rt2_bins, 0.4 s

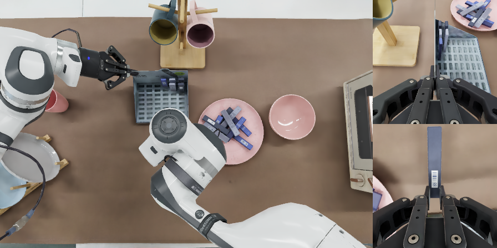R 475 36 49, -6 0 -100, 8 100 0, 18. L 683 157 132, 1 -77 -63, -100 -1 0, 3. Camera 439 -1 854, 12 0 -99, -1 -100 0

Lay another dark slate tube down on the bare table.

0 128 128 120 128 128 128 254 128 128 128 128 128 128 255
